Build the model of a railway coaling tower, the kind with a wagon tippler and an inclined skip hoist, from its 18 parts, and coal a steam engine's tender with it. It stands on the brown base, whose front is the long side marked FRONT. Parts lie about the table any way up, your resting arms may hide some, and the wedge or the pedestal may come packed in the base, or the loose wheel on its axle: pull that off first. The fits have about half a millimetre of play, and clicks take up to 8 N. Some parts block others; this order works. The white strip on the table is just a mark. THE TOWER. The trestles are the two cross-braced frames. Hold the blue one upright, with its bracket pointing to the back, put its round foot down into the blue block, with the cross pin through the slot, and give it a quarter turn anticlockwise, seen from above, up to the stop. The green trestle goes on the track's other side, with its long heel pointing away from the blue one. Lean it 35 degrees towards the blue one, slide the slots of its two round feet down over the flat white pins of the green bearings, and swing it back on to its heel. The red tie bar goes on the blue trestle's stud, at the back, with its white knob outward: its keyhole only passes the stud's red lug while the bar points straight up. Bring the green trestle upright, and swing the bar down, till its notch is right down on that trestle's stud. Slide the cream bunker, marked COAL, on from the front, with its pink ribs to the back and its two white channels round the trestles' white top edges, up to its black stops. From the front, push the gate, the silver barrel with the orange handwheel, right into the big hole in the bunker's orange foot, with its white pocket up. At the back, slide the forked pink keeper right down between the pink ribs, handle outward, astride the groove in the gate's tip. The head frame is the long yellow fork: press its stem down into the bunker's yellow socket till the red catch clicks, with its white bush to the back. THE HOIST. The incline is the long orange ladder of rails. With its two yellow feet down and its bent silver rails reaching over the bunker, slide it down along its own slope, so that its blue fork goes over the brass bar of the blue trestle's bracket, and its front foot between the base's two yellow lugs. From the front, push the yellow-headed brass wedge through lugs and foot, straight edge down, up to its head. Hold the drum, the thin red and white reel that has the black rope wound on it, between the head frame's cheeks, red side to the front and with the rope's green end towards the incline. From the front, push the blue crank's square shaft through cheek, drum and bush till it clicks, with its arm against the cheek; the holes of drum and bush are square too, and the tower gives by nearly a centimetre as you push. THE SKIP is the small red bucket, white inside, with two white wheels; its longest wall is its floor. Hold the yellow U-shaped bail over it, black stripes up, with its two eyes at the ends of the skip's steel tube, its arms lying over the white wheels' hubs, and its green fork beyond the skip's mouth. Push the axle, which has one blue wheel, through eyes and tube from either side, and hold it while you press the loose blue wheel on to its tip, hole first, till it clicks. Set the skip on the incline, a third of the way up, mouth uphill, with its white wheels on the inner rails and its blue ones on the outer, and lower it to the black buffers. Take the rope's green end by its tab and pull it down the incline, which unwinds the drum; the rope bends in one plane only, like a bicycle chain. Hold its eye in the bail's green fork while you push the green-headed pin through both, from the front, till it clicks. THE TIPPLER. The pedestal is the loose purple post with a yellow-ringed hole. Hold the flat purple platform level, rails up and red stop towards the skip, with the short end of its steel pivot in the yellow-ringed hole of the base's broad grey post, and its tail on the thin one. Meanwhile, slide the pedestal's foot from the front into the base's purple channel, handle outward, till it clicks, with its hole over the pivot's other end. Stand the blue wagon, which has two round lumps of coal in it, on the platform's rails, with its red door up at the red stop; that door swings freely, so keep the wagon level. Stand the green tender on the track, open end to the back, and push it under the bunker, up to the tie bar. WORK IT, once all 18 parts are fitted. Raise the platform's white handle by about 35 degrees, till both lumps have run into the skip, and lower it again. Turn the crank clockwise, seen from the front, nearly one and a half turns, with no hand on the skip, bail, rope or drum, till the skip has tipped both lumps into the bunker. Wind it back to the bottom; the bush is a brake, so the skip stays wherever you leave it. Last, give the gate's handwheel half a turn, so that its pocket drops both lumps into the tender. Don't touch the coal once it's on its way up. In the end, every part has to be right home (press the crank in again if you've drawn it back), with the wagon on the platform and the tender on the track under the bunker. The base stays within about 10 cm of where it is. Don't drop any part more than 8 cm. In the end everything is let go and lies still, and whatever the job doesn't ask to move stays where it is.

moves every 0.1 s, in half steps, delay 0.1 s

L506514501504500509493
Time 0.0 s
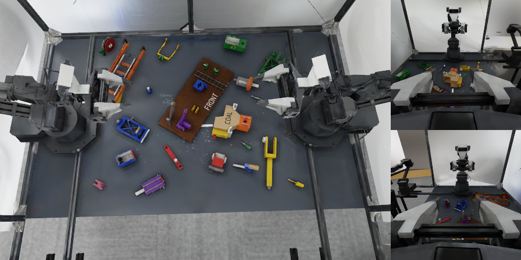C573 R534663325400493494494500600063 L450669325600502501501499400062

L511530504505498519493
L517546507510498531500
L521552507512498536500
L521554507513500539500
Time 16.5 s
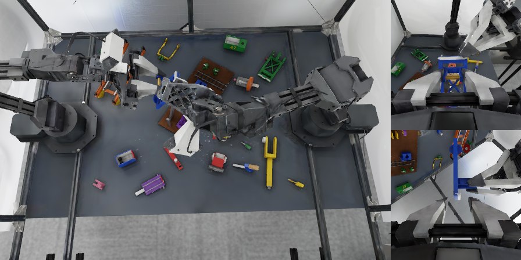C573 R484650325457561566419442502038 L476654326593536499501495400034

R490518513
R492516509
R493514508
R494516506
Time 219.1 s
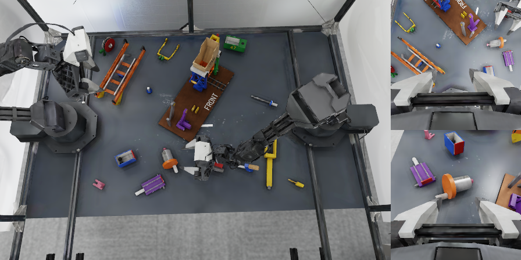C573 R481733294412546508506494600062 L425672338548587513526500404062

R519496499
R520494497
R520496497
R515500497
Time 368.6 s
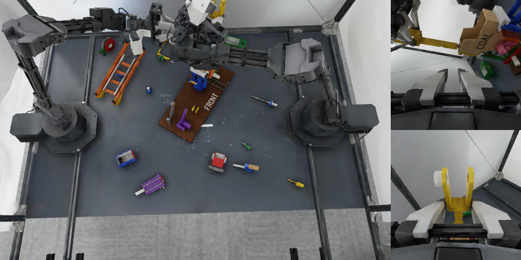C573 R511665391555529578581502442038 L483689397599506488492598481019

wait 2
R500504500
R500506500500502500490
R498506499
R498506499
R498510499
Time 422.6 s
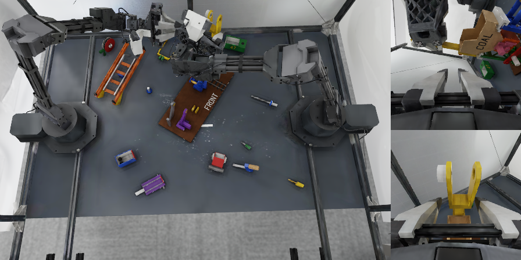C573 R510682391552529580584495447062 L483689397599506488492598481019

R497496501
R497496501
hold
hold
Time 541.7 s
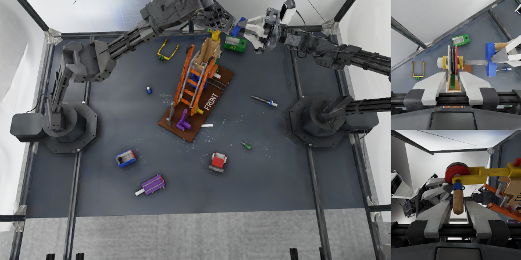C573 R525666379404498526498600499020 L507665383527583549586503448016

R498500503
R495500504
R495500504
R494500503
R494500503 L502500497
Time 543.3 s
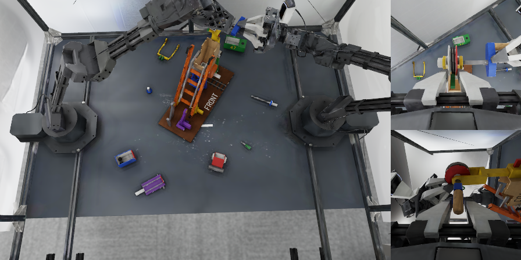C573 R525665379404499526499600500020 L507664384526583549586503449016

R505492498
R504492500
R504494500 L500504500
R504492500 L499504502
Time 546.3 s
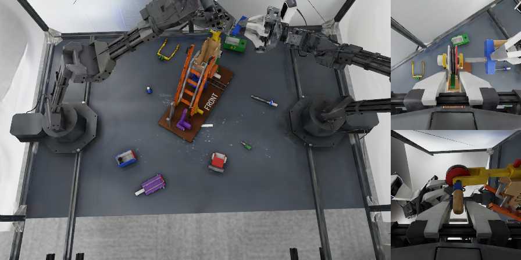C573 R526665379404499527498600498020 L508664383527583549585503448016

R499504497
R499502497
R497504496
R497504496
R497504496
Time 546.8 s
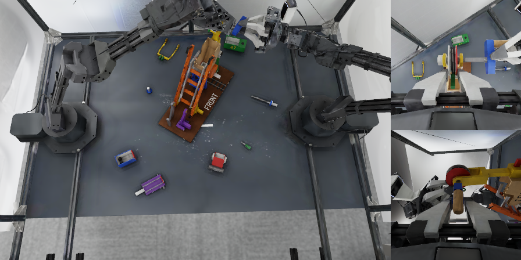C573 R526665379404498527498600499020 L508664383527583549585503448016

hold
hold
R499504497
R497504496
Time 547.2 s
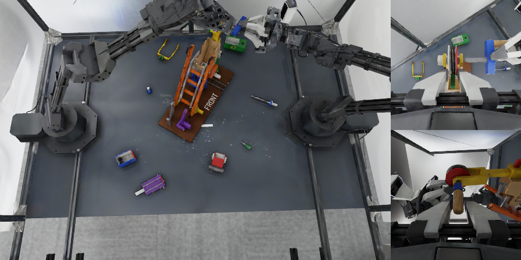C573 R526665379404498527498600499020 L508664383527583549585503448016

R499504497
R499506497
R499504497
R499504497
R499504497
R499504497
R498504499
R499504497
R498504499
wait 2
R502502497
R508502493
R512502491
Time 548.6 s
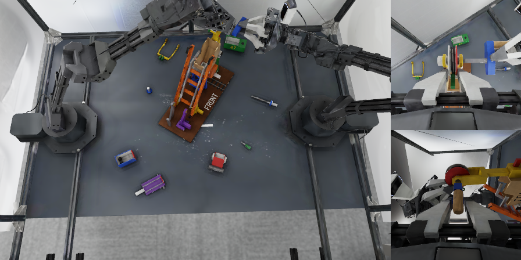C573 R526665378404499527498600499020 L508664383527583549585503448016

R516500493
R517500494
R514498499
R510496506
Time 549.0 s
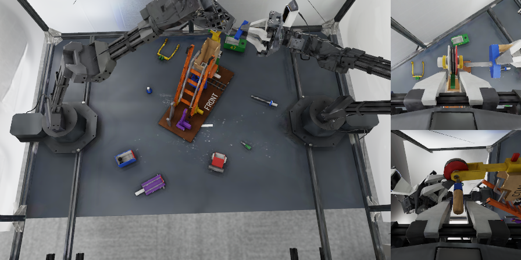C573 R528666376403499525499600500020 L508664383527583549585503448016

R507496508
R507496508
R507496508
R507496508
R505496507
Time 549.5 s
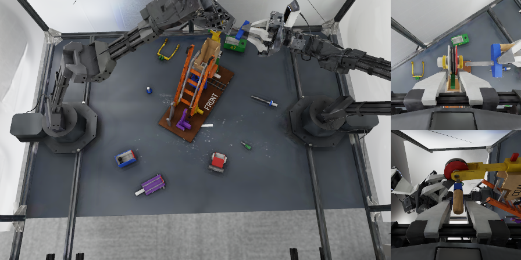C573 R528666376403499526499600499020 L508664383527583549585503448016

R503498504
hold
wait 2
L500500500504500497490
L498502499509500496490
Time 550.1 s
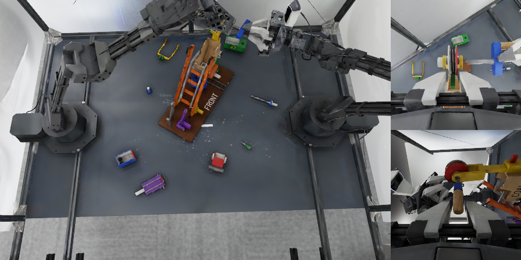C573 R529666377404499526499600499020 L508665383527583549585503448016

L497500496510500494490
L494490494512500491490
L496492491512502491490
L496492491511502492490
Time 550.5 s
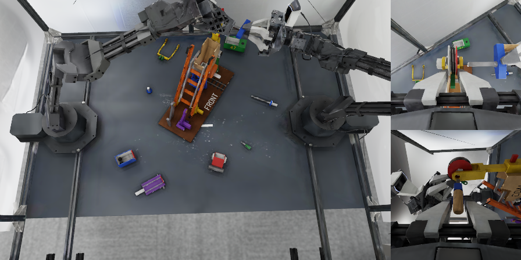C573 R529666377404499526498600499020 L508666384530578554586503449016

L496492491511502492490
L496494491511500492490
L497494489514502492490
L494494490514502492490
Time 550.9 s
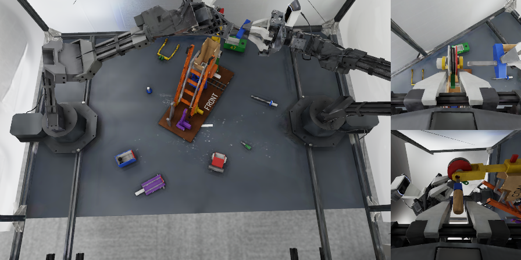C573 R529666377404499527498600499020 L508667384533573560586503449016

L494492490513502493490
L496494491511502492490
L497494494507502495490
L495494493
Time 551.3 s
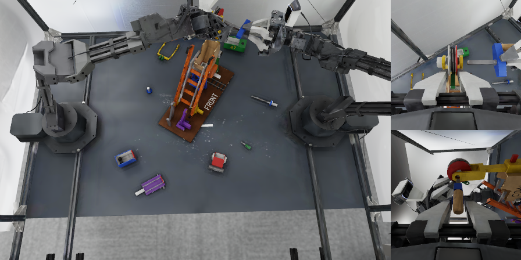C573 R529666377404499527498600499020 L508667383535569563586503449016

L497492494
L497492494
L497494494
L498494495
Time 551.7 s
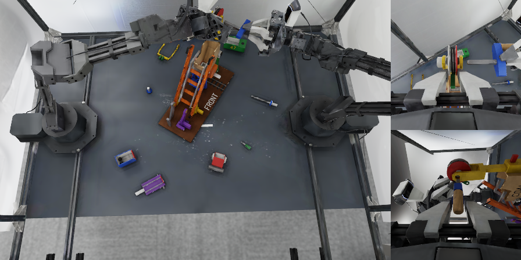C573 R529666377404499527498600499020 L507667383536568564586503449016

L497498496
hold
hold
hold
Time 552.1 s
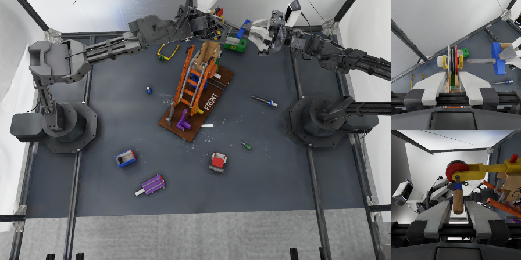C573 R529666377404499527498600499020 L507666383536568564586503449016

hold
hold
L499500497
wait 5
R495498502503500499490
R489496503507500499490
R489496503507500499490
R491492500
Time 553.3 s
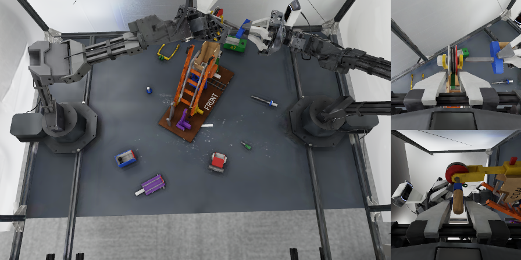C573 R528666377404499527499600501020 L507666382536568564586503449016

R494494499
R494492499
R494494499
R497496498
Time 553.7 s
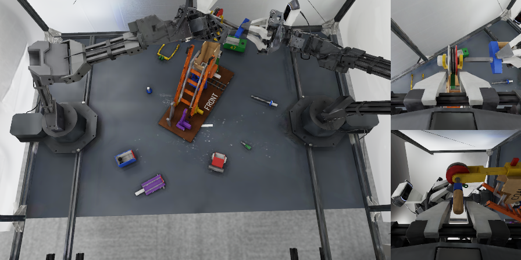C573 R528665377404499527499600502020 L507666382536568564586503449016

hold
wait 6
R499500502
R496500503
hold
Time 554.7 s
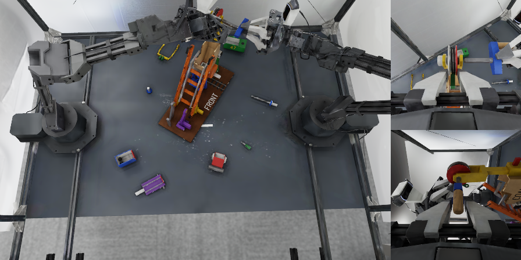C573 R527665377404498527499600502020 L507666382536568564586503449016

hold
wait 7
R499500502
R496500503
R495502504
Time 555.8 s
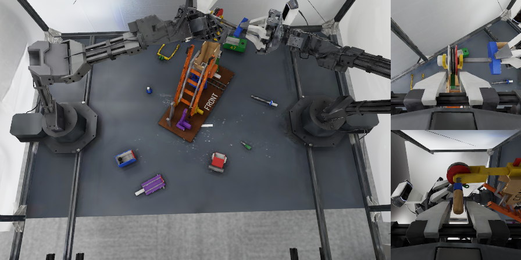C573 R527665378404498527499600502020 L507666382536568564586503449016

R495500502
R495500502
R495500502
R495498502
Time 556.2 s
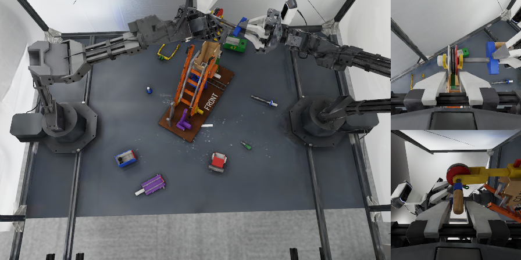C573 R526665378404498527499600502020 L507666382536568564586503449016

R494498503
R494500503
R491500504
R488496505
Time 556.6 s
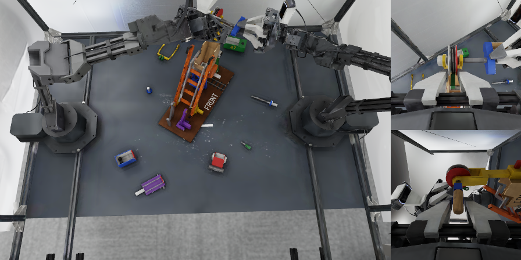C573 R525665379404499527499600502020 L507666382536568564586503449016

R487498507
R487498507
R486498504 L501500494
R486496504 L502502497
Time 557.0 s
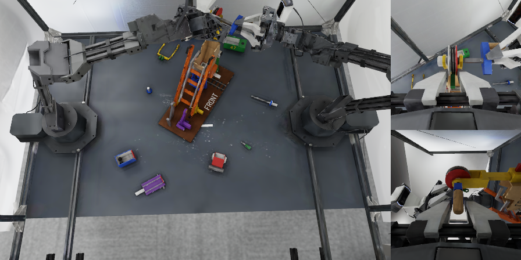C573 R523665381404499527499600502020 L507666383536567564586503449016

R488496505 L502500497
R486498504 L502500497
R489496503 L502500497
R492498502
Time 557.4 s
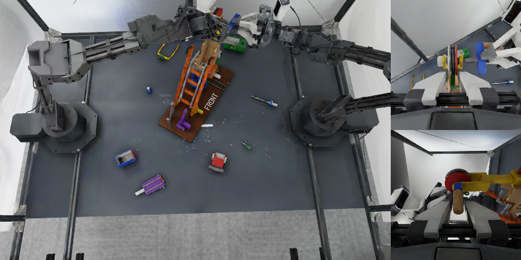C573 R520665382404499527499600502020 L507666383536568564586503449016

R493498501
R495496502
R495498502
R495498502
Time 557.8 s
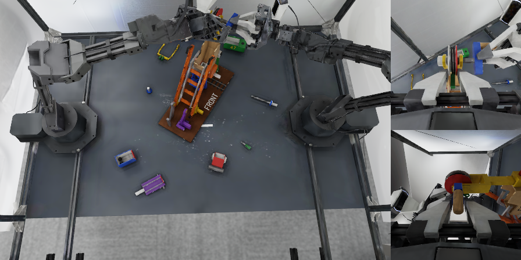C573 R520665382404499527499600502020 L507666383536568564586503449016

R494498503
R492498502
R492498502
R492496502
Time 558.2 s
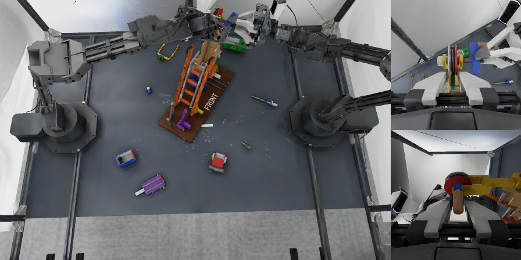C573 R518665383404499527499600502020 L507666383536568564586503449016

R492498502
R492498502
R492496502
R492498502
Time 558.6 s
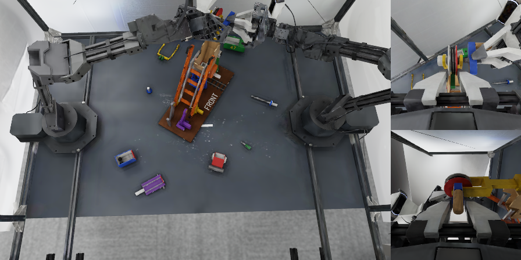C573 R517665384404499527499600502020 L507666383536568564586503449016

R500500500
R500500500 L502498497
L502500497
hold
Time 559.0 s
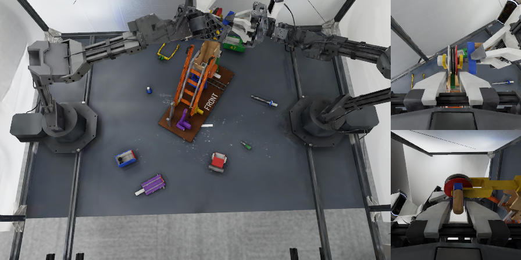C573 R517665384404498527499600502020 L507666383536568564586503449016

R497502501 L502500497
R496500503 L504498497
R494500503 L504498497
R493500505 L504500493
R491502504499500497490 L506502494
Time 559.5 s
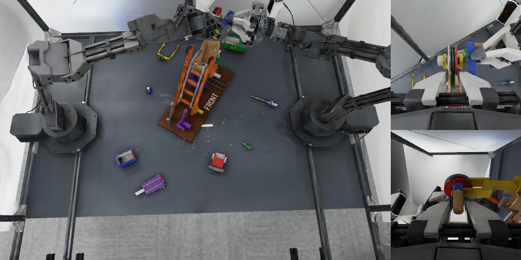C573 R516665385404498527499600502020 L506666384535568565586503450016

R491500504499498497490 L506500494
R489500503497496496490 L508500491
R500500500500500500490 L508500491
R500500500 L510500490
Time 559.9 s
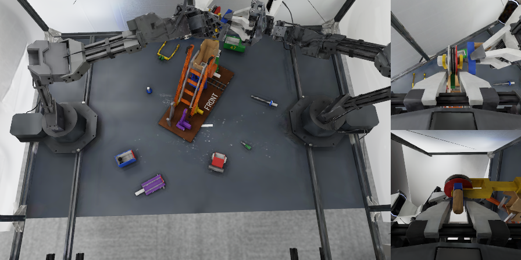C573 R515665385404499526500600502020 L505666384535568565587502451016

L510502490
L509500489
R497502501 L511498488
R496502503 L510500490
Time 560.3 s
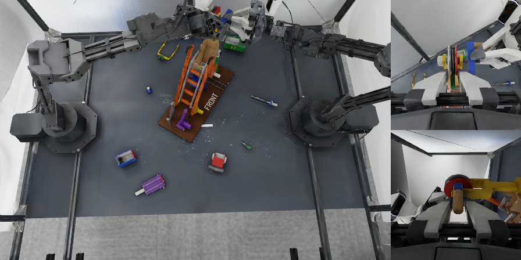C573 R515665385404499527500600503020 L505666384535568565587502451016

R495500504 L509500489
R494500503 L509500489
R493498505 L511500488
R500500500 L510500490
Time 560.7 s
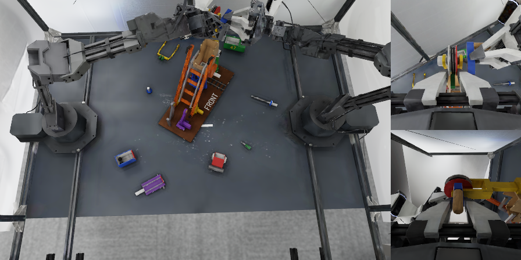C573 R515665386404499527499600503020 L505666384535568565587503451016

L511500488
L511502488
R503502499 L511502488
R505502498 L510502490
R506500497 L511502488
R506500497 L509502489
R506500497 L510500490
R505500498 L508500491
R503502502 L505502496
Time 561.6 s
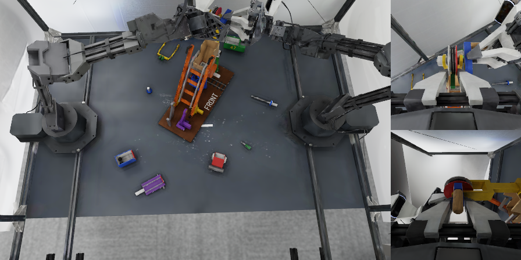C573 R515665385404499526499600503020 L506666383536568564586502450016

R501502503 L504502497
R499502506 L504504497
R496502507
R493502508 L504502497
R492502509 L502502497
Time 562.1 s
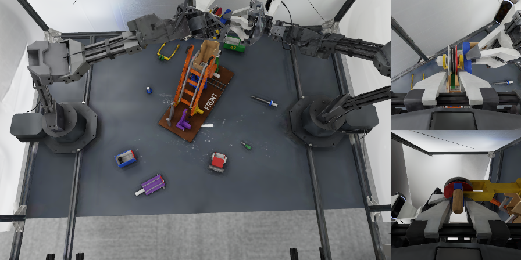C573 R514665386404499526499600503020 L506666383536568564586502449016

R493502508
R495504509
R497502505 L504502493
R499504506 L504502493
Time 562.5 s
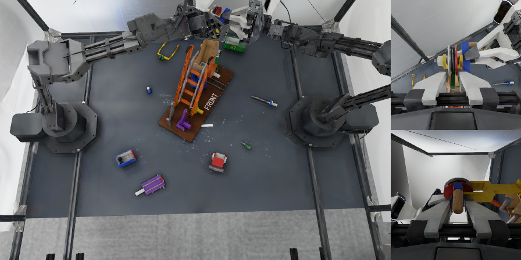C573 R514665386404499526499600503020 L506666384535568565586503450016

R499504506 L504502493
R499502506 L504502493
R497504505 L504502493
R498502503 L506502494
R499502506 L506502494
R500500504 L506502494
R500498504 L504502493
L505502491
R500498504 L504502493
L505502491
L505502491
L504502493
L507504492
L505502491
L506502494
L507502492
R502496505 L505502491
R502494505499502502490 L505502491
R502494505 L504502493
R502496505 L504502493
R502496505 L505502491
R503496504 L504502493
R503496504 L504502493
R502494505 L507504492
R502496505 L505502491
R503496504 L504502493
R503496504 L505502491
R502494505 L504502493
R503496504 L504502493
R502494505 L504502493
R503496504 L504502493
R501498503 L504502493
R501498503 L504502493
R503496504 L504502493
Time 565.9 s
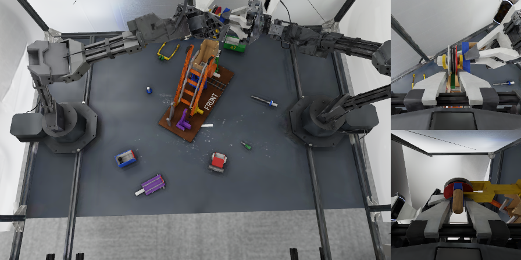C573 R514665386404499527499600503020 L506666384535567565586503450016

R503496504 L504502493
R503498504 L504502493
R503496504 L504502493
R501496503 L504502493
L504502493
R503498504 L504502493
R503496504 L504504493
R501498503 L504502493
R503496504 L504502493
R503498504 L504502493
R503500502500500500490 L504502493
R503500499 L504502493
L504502493
L504502493
L504502493
L505502491
L504502493
L504502493
L504502493
L504502493
R501500498500500500527 L504502493
R502502501500500500527 L504502493
R503500499500500500521 L504502493
hold
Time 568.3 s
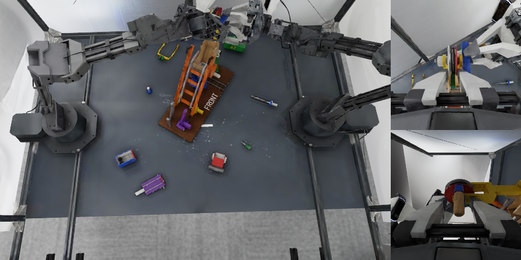C573 R514664386404498526499600503045 L506666383536567565586503449016

R500504500
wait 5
R502504501
R502504501
hold
hold
hold
L499502502498498499490
L497504505
L493504512498496499490
L490504517
L490504517497494501490
L489504519497494501490
L488504516499494502490
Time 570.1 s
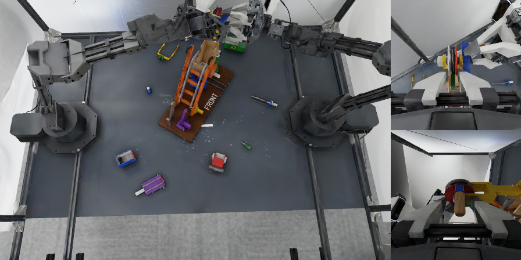C573 R514664386404498526499600503045 L506666383536568564586502449016

L490504517
L490502517
L490500517
L491502516
L491504516
L491502516
L494500515
L495502513
L494502510
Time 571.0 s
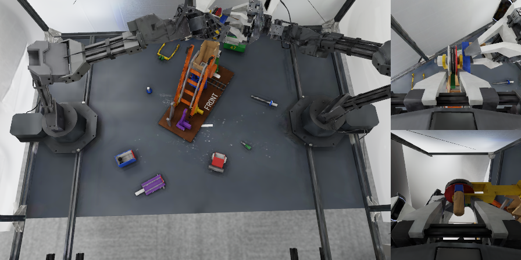C573 R514665386404499526500600503045 L506666383535568564586503450016

L495502509
L495500509
L496502507
L496502507
L497502505
L497502505
L498502503
L498502503
L498502503
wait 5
L499502502500500500514
L499502502500500500509
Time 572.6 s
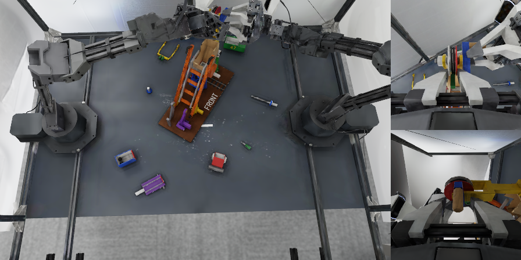C573 R514665386404499527499600503045 L506666384535568565587502451017

L500502500500500500506
L505500491
L505502487
L504500489
